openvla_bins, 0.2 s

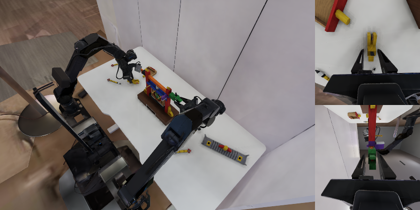R 105 -23 837, -63 -46 63, -76 54 -37, 35. L -181 -177 1177, 25 56 79, -7 82 -57, 41. Camera 900, 0 -57 -82

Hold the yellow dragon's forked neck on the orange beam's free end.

128 128 128 128 128 128 94 128 129 129 128 128 129 0
